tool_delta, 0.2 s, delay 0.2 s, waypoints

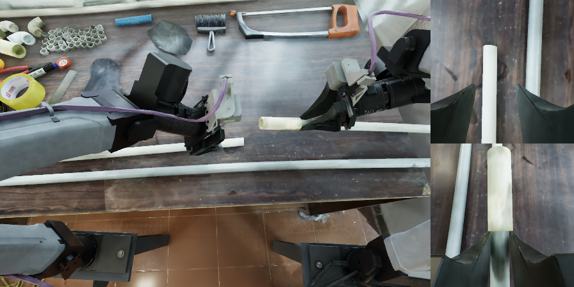R 188 448 227, -91 42 -6, -6 1 100, 21. L -5 467 198, 79 62 6, 9 -1 -100, 47. Camera 540, -3 93 37, 100 3 0

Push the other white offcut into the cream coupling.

R500500500501501501479 L494506496499501501501
